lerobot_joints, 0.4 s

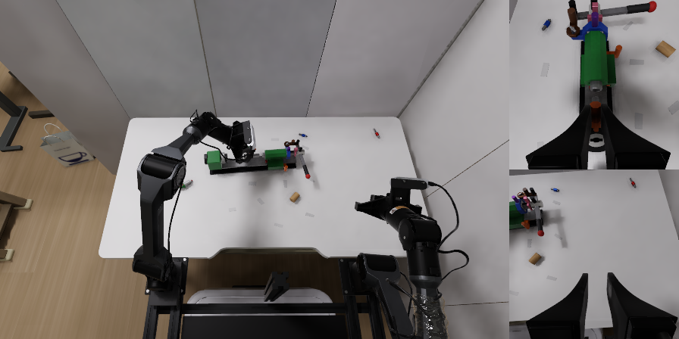R joints -4 31 -35 1 58 -1, 170 -315 255, 64 -2 -77, -5 -100 -2, 19. L joints -17 125 -90 -48 53 95, 417 40 122, 5 -64 -76, -100 -9 1, 10. Camera -126 32 1012, 46 0 -89, 0 -100 0
{"right_j1.pos": -4.5, "right_j2.pos": 30.7, "right_j3.pos": -34.9, "right_j4.pos": 0.7, "right_j5.pos": 57.7, "right_j6.pos": -1.1, "right_grip.pos": 19, "left_j1.pos": -16.9, "left_j2.pos": 124.7, "left_j3.pos": -90.0, "left_j4.pos": -48.4, "left_j5.pos": 53.1, "left_j6.pos": 95.5, "left_grip.pos": 10}

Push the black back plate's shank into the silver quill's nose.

{"right_j1.pos": -4.5, "right_j2.pos": 30.7, "right_j3.pos": -34.9, "right_j4.pos": 0.7, "right_j5.pos": 57.7, "right_j6.pos": -1.1, "right_grip.pos": 19, "left_j1.pos": -17.2, "left_j2.pos": 124.8, "left_j3.pos": -90.6, "left_j4.pos": -48.3, "left_j5.pos": 53.4, "left_j6.pos": 95.6, "left_grip.pos": 0}
